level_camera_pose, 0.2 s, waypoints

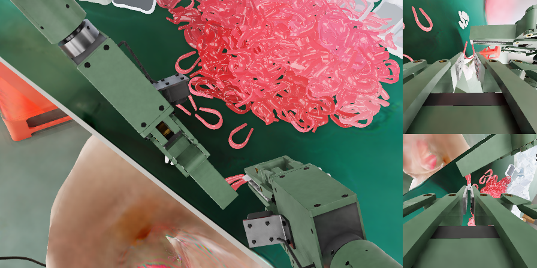R 64 688 190, -22 83 52, -25 -56 79, 6. L 17 697 182, 59 64 -48, 35 -75 -57, 20. Camera 762, 0 94 33, 100 0 0
R516672298478583552475444579006 L504674296559564452535425443020

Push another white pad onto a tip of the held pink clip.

R515672297478583552475444579000 L504674296559564452535425443014
